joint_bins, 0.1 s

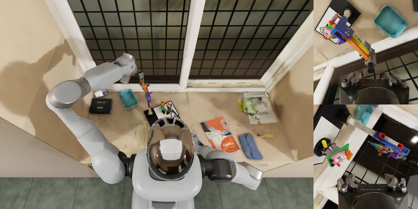R joints -68 46 -21 119 -95 -27 -13, 459 -46 207, 90 42 -9, -14 47 87, 76. L joints -70 -57 115 -93 38 -40 16, 619 159 371, 45 -16 -88, 41 91 5, 33. Camera -151 26 1309, 50 2 -86, 0 -100 -2

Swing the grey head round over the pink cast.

128 128 128 128 128 128 127 189 129 127 128 129 128 129 128 86
